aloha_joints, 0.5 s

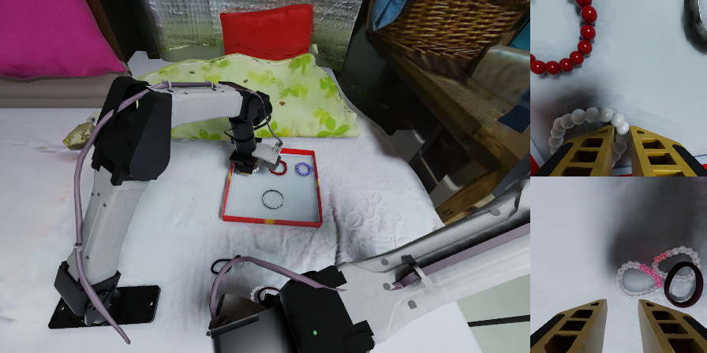R joints 105 91 57 -47 5 30, -65 -14 57, 3 19 -98, 96 -27 -2, 25. L joints -38 134 112 -65 7 71, 353 8 28, -3 -11 -99, -94 33 0, 11. Camera -86 4 542, 62 -6 -78, -6 -100 4
[-0.671, 2.337, 1.947, -1.136, 0.120, 1.234, 0.12, 1.825, 1.580, 1.001, -0.818, 0.084, 0.531, 0.27]

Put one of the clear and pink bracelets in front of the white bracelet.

[-0.672, 2.339, 1.941, -1.140, 0.134, 1.232, 0.28, 1.826, 1.588, 1.010, -0.823, 0.069, 0.517, 0.28]
